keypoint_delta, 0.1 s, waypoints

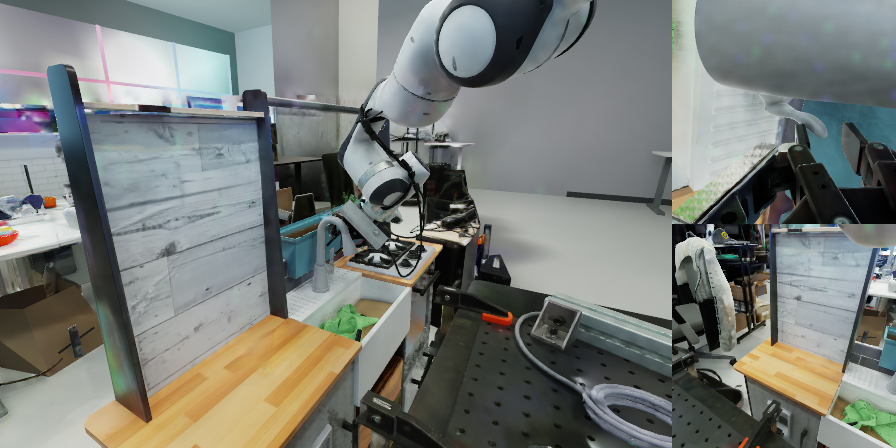R -5 320 894, -59 73 34, -71 -67 21, 28. Camera 549, 0 27 96, 100 0 0

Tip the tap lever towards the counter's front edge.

R495505503505505498498500501
